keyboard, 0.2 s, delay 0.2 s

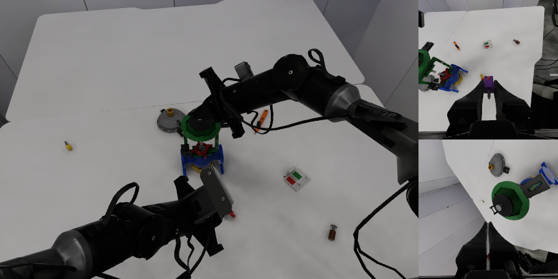R -25 451 410, -75 62 23, 46 74 -49, 0. L 17 538 238, 53 72 45, 46 20 -87, 17. Camera 688, 0 80 60, 100 0 0

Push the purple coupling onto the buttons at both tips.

R> w1 i5 q5 l4 L> d7 f6 w15 i1 q6 l5 x17
